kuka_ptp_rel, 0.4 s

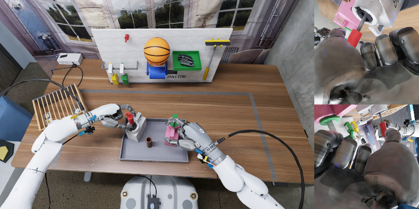R joints -72 -55 -22 -121 -11 14 -14, 425 -32 198, 21 84 -50, -95 6 -29, 47, tips -61 -131 236, -57 -187 238, -27 -138 139, -6 -140 136, 14 -147 129. L joints 51 44 10 -90 -7 -29 -44, 482 124 175, -20 -76 -63, 97 -24 -2, 40, tips -63 131 238, -62 181 239, -27 136 142, -7 138 139, 12 145 130. Camera 152 3 853, 52 1 -85, 2 -100 -1

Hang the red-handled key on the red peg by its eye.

R: GRIP(49.6)
L: PTP_REL {A1 7.91, A2 0.04, A3 -3.73, A4 -8.05, A5 2.13, A6 6.54, A7 8.78}
L: GRIP(43.3)
